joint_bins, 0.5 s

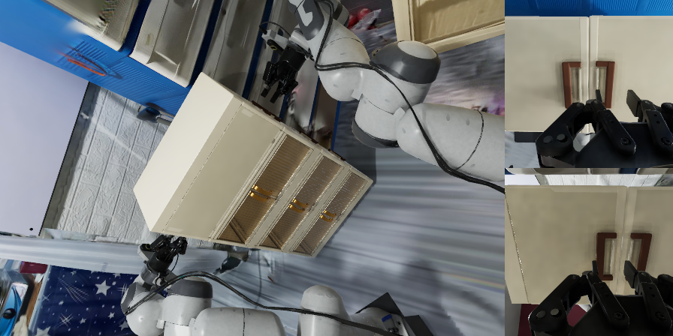R joints -143 -49 128 -77 118 61 158, 653 31 719, -25 97 -1, 1 -1 -100, 42. L joints 51 37 5 -75 -73 52 -152, 516 583 731, 24 -97 0, 0 0 100, 42. Camera -139 -144 1373, 64 36 -67, -35 -64 -68

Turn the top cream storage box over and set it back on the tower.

126 129 131 129 125 130 127 123 128 129 128 129 128 128 128 121
